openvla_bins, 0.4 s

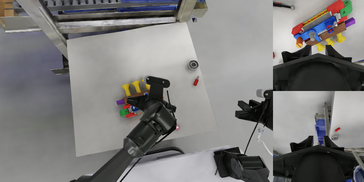R 389 45 614, -5 -32 95, -100 8 -3, 27. L 45 33 636, -4 -15 99, -98 -20 -8, 31. Camera 750, 1 -27 -96

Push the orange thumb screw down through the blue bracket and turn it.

128 128 128 128 128 128 77 111 133 125 109 148 177 91
